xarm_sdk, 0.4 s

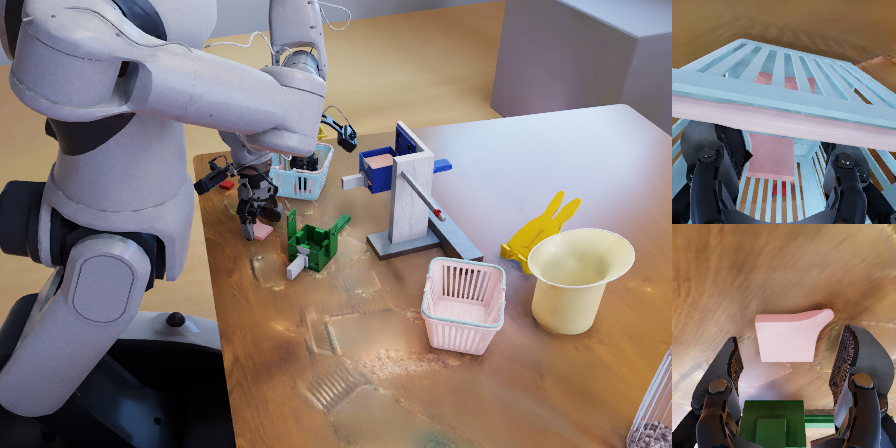R 164 120 12, 1 0 -100, 51 86 0, 69. L 253 285 29, 0 0 -100, -2 -100 0, 55. Camera 282 -989 822, 3 81 -59, 100 -3 0
right.set_servo_cartesian([163.9, 119.6, 12.4, 179.9, 0.5, 149.2])
right.set_gripper_position(487)
left.set_servo_cartesian([252.8, 284.8, 28.9, -179.8, 0.0, -1.3])
left.set_gripper_position(391)

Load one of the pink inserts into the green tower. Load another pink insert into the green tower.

right.set_servo_cartesian([163.6, 119.6, 9.5, 180.0, 0.3, 149.0])
right.set_gripper_position(496)
left.set_servo_cartesian([251.1, 284.1, 17.7, -180.0, 0.0, -1.3])
left.set_gripper_position(394)
